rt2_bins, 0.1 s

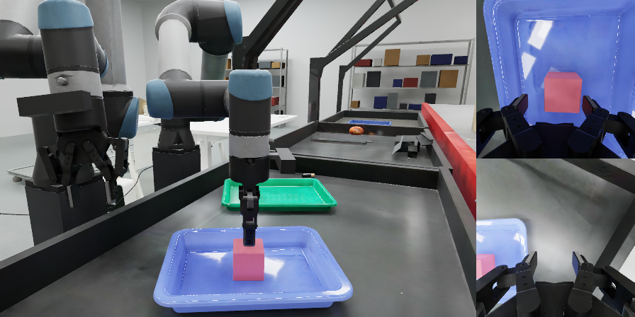R 375 -462 191, 17 -9 -98, -88 -45 -12, 50. L 567 -270 88, -2 2 -100, 45 -89 -3, 77. Camera 810 -800 370, -44 87 -23, 89 45 0

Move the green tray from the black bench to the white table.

0 128 128 128 128 128 128 104 128 143 140 136 132 128 105
